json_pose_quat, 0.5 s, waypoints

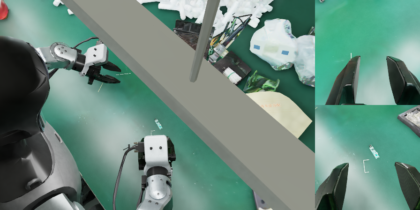R 224 -66 78, 48 70 -54, 82 -57 -1, 55. L 256 169 52, 63 -53 -57, -62 -78 3, 32. Camera 126 -201 722, 23 31 -92, 80 -61 0
{"right": {"position": [0.224, -0.066, 0.078], "rotation": [0.227, -0.777, -0.404, -0.425], "gripper": 0.055}, "left": {"position": [0.256, 0.169, 0.052], "rotation": [0.166, 0.839, -0.286, 0.431], "gripper": 0.032}}

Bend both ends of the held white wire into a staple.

{"right": {"position": [0.224, -0.077, 0.096], "rotation": [0.258, -0.727, -0.362, -0.523], "gripper": 0.056}, "left": {"position": [0.267, 0.188, 0.037], "rotation": [0.127, 0.888, -0.272, 0.349]}}
